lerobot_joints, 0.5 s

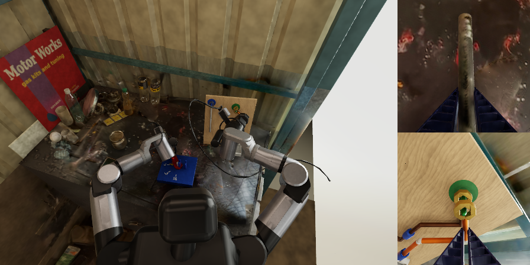R joints -111 -73 86 -103 -41 77 -54, 611 -305 264, 89 -33 -33, 5 -64 77, 7. L joints -99 42 -82 -74 64 63 -1, 614 84 43, 64 1 -76, 33 -91 26, 22. Camera -115 -40 1040, 63 -4 -78, -6 -100 0
{"right_j1.pos": -111.0, "right_j2.pos": -72.7, "right_j3.pos": 86.5, "right_j4.pos": -103.0, "right_j5.pos": -40.8, "right_j6.pos": 76.7, "right_j7.pos": -53.8, "right_grip.pos": 7, "left_j1.pos": -98.8, "left_j2.pos": 42.2, "left_j3.pos": -81.8, "left_j4.pos": -73.5, "left_j5.pos": 64.1, "left_j6.pos": 62.5, "left_j7.pos": -0.5, "left_grip.pos": 21}

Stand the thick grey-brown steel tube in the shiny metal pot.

{"right_j1.pos": -110.2, "right_j2.pos": -71.4, "right_j3.pos": 86.9, "right_j4.pos": -100.0, "right_j5.pos": -40.2, "right_j6.pos": 74.8, "right_j7.pos": -54.3, "right_grip.pos": 0, "left_j1.pos": -98.8, "left_j2.pos": 42.2, "left_j3.pos": -81.8, "left_j4.pos": -73.5, "left_j5.pos": 64.1, "left_j6.pos": 62.5, "left_j7.pos": -0.5, "left_grip.pos": 0}
